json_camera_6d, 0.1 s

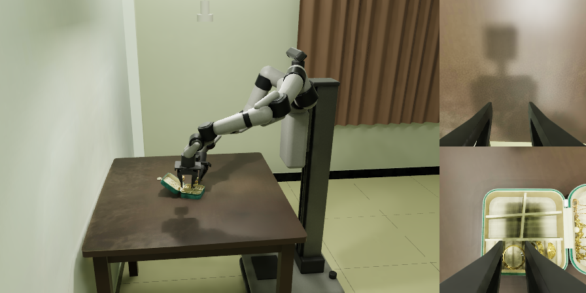R -105 159 1822, -13 97 -22, -97 -9 22, 21. L -132 156 1606, -7 93 37, 100 4 9, 34. Camera 831, 0 -94 -34
{"right": {"position": [-0.105, 0.159, 1.822], "rotation": [-0.195, -0.240, -0.951, -0.971, -0.086, 0.221], "gripper": 0.021}, "left": {"position": [-0.132, 0.156, 1.606], "rotation": [-0.067, -0.371, 0.926, 0.995, 0.043, 0.089], "gripper": 0.034}}

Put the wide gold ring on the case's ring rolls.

{"right": {"position": [-0.108, 0.165, 1.824], "rotation": [-0.193, -0.244, -0.950, -0.971, -0.090, 0.220], "gripper": 0.015}, "left": {"position": [-0.132, 0.156, 1.606], "rotation": [-0.067, -0.371, 0.926, 0.995, 0.042, 0.089], "gripper": 0.035}}
